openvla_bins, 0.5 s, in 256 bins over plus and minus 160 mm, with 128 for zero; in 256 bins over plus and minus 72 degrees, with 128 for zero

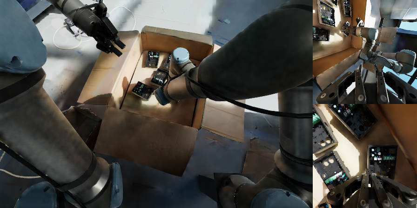R 106 -95 895, 4 36 93, 62 72 -31, 4. L -137 -206 541, 77 62 17, 46 -36 -81, 40. Camera 838, -1 -37 -93

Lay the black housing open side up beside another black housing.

96 108 39 173 79 86 0 183 115 183 103 165 122 117
